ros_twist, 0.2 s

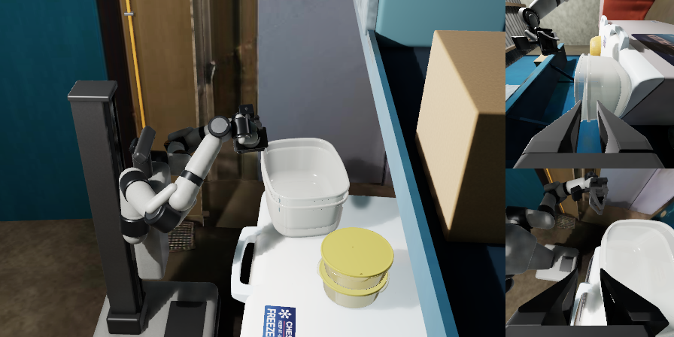R 384 -43 269, -5 65 -76, 99 15 6, 35. L 401 206 144, 29 -96 1, 1 0 -100, 24. Base. Camera 445 -1613 1264, -3 83 -56, 100 3 0

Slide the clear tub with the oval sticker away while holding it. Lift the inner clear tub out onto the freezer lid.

right_twist: {linear: {x: 0.000, y: 0.000, z: 0.000}, angular: {x: 0.00, y: 0.00, z: 0.00}}
right_gripper: {position: 0.036}
left_twist: {linear: {x: 0.000, y: 0.000, z: 0.000}, angular: {x: 0.00, y: 0.00, z: 0.00}}
left_gripper: {position: 0.025}
cmd_vel: {linear: {x: 0.050, y: 0.005}, angular: {z: 0.01}}
